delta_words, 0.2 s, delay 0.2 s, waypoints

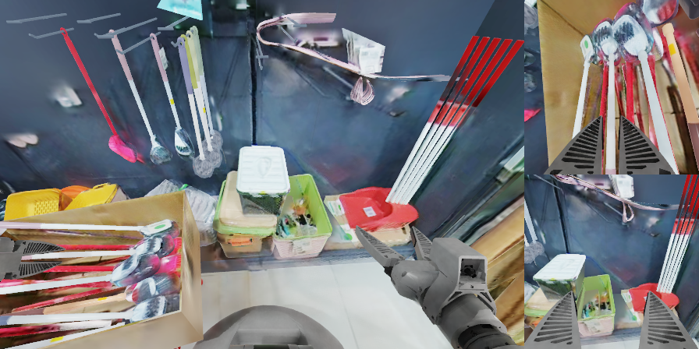R 296 435 287, 3 37 93, 100 -1 -3, 119. L -579 570 293, 12 84 52, 2 52 -85, 27. Base. Camera 825, 0 66 75, 100 0 0

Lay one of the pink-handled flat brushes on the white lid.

R right 0 L left 1 down 1 away 1 tipaway 0 open 1 B500500500
